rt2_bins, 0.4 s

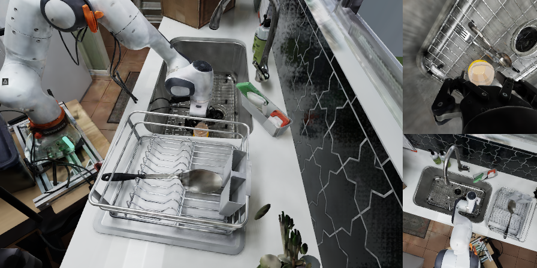R 494 -348 85, -1 2 -100, 100 -9 -1, 89. Camera 28 -891 895, 43 49 -76, 76 -66 0

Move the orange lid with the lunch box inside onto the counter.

0 128 128 117 128 128 128 0
